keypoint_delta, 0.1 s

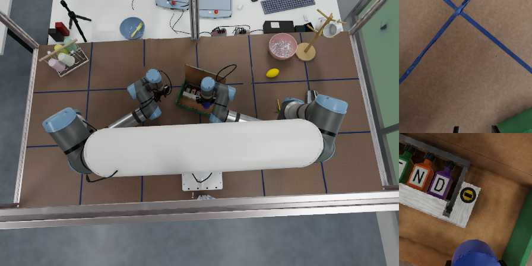R 36 1521 569, 0 100 0, 100 0 1, 57. L -257 1489 597, 0 100 -1, 74 1 67, 42. Camera 1628, -1 97 23, 100 1 0

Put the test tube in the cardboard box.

R403506529540500510458501489 L438499444509500475490500526
